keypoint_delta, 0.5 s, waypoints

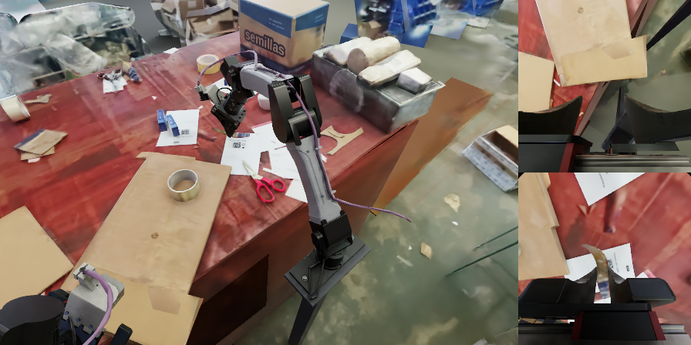R -104 628 745, -47 87 12, 33 5 94, 22. L -285 552 107, 8 77 63, 89 22 -39, 87. Camera 697, 0 75 66, 100 0 0

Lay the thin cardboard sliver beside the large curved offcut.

R708492524497494529482491488 L500500500504501498496499502
